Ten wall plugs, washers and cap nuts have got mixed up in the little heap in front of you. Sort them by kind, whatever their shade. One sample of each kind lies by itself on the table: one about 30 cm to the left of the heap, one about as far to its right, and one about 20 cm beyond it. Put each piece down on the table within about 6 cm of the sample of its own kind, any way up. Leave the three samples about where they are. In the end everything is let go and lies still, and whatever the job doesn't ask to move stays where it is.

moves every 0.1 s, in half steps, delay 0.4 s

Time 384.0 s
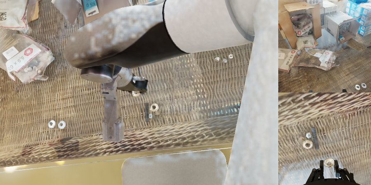C567 R443673300492600505401492514023e516569290 L337626276526559577595500468069e353591154

R436494467490510511500e467532490
R485498492
hold
hold
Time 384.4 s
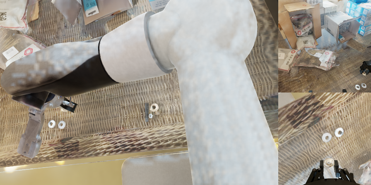C567 R392672290465594505414466537023e493589292 L337626276526559577595500468069e353591154

hold
R500510502
R500518502
R500524500
R500522500
R500520498
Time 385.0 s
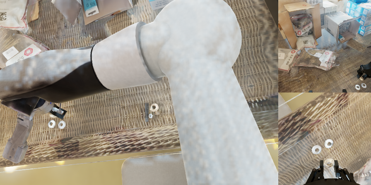C567 R387672288463593504416464540023e489593290 L337626276526559577595500468069e353591154

R500516500e503524496
R500508500500500500514e504522497
R501504496498500500507
hold
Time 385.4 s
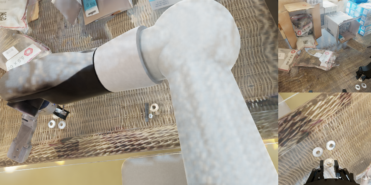C567 R387676288463593504416464541023e489595290 L337626276526559577595500468069e353591154

hold
hold
hold
hold
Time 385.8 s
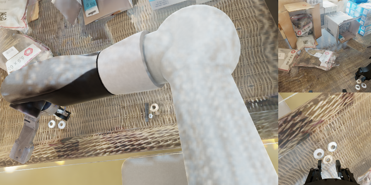C567 R387677287463593504416464540031e489598290 L337626276526559577595500468069e353591154

R500488500
R500474500
R500462502500500502533
R500462502500500502533
R500476502502500500523
R500490502502500500506
